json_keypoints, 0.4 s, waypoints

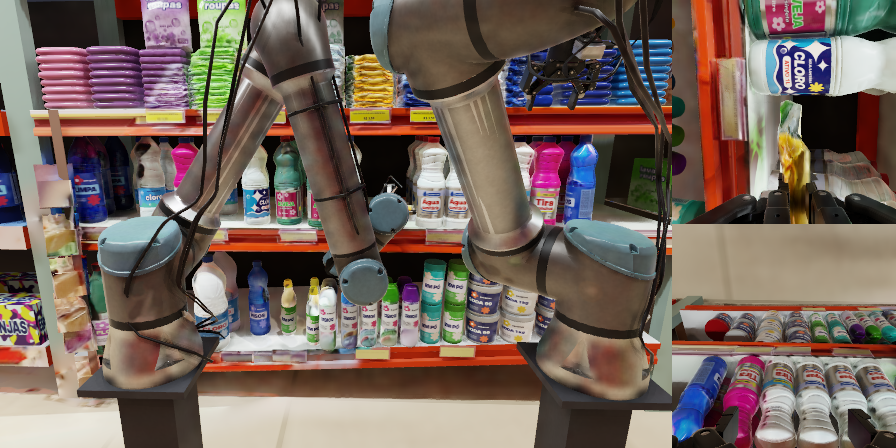R 369 -413 319, 48 -2 -88, 1 100 -2, 87. L 435 -70 74, 98 -10 -17, 17 -2 99, 15. Camera -582 26 279, 97 4 -23, 4 -100 0
{"right": {"points": [311.9, -410.3, 424.0, 368.9, -466.2, 319.6, 369.5, -359.3, 317.5]}, "left": {"points": [317.0, -57.4, 94.5, 437.6, -70.2, 91.1, 431.6, -69.6, 56.6]}}

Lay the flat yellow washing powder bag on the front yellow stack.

{"left": {"points": [267.9, -56.5, 134.3, 385.2, -69.0, 110.2, 379.5, -68.5, 90.8]}}
